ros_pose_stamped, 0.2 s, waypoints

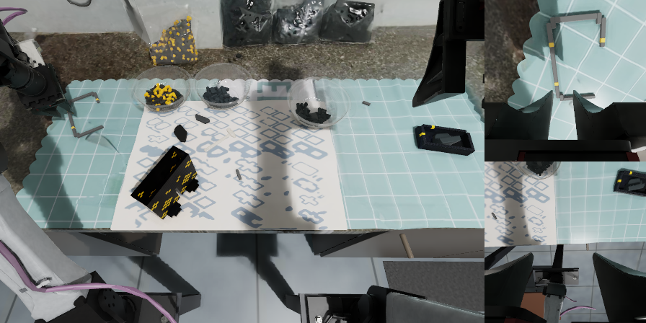R 272 -276 316, 48 -1 -88, -2 -100 0, 87. L 456 466 68, 41 18 -89, 42 -91 1, 28. Camera 54 -7 550, 46 1 -89, 1 -100 -1
right_pose: {position: {x: 0.2716, y: -0.2756, z: 0.3158}, orientation: {x: 0.969, y: -0.011, z: 0.246, w: 0.005}}
right_gripper: {position: 0.0869}
left_pose: {position: {x: 0.4558, y: 0.4663, z: 0.0684}, orientation: {x: -0.950, y: -0.208, z: -0.228, w: 0.046}}
left_gripper: {position: 0.0282}

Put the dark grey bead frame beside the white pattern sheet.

left_pose: {position: {x: 0.4636, y: 0.4785, z: 0.0660}, orientation: {x: -0.941, y: -0.231, z: -0.241, w: 0.058}}
left_gripper: {position: 0.0277}
